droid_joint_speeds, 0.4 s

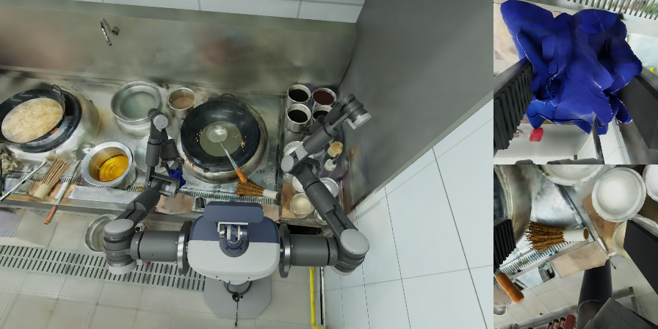R joints -17 112 122 -103 -66 149 -20, 471 -308 389, 8 16 -98, -58 -79 -18, 75. L joints -136 -93 103 -96 -49 154 -60, 415 327 186, -37 -13 -92, 14 -99 9, 52. Camera -173 -29 1378, 48 0 -88, 3 -100 2

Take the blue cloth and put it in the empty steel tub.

[-0.33, 0.02, -0.07, -0.12, 1.54, 0.24, 0.89, 0.00, -0.17, -0.13, -0.38, 0.26, -0.13, -0.20, -0.99, 0.83]
